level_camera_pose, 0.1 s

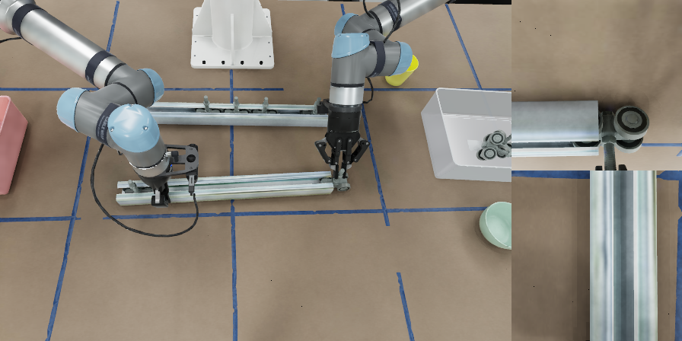R -184 790 306, 0 100 0, 8 0 -100, 54. L 252 742 343, 6 72 -69, 100 0 8, 18. Camera 814, 5 91 42, 100 -5 0
R454698327500600500508500400054 L563685336506572431600500508018

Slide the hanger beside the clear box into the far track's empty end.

R454698327500600500507500400014 L552685335506572431600499508000
